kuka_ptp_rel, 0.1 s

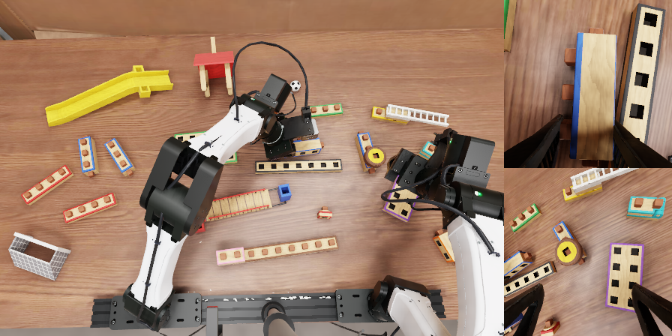R joints -17 62 47 -46 -8 14, 270 -308 151, 52 -2 -85, -41 -88 -23, 81. L joints -32 130 96 -39 22 46, 386 -68 28, 2 -47 -88, -99 -14 6, 43. Camera 27 32 872, 34 0 -94, -2 -100 -1

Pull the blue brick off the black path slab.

R: PTP_REL {A1 -0.28, A2 2.87, A3 5.30, A4 -1.94, A5 -6.03, A6 0.66}
R: GRIP(78.3)
L: PTP_REL {A1 0.05, A2 -3.56, A3 0.63, A4 1.41, A5 3.09, A6 -5.95}
L: GRIP(0.0)
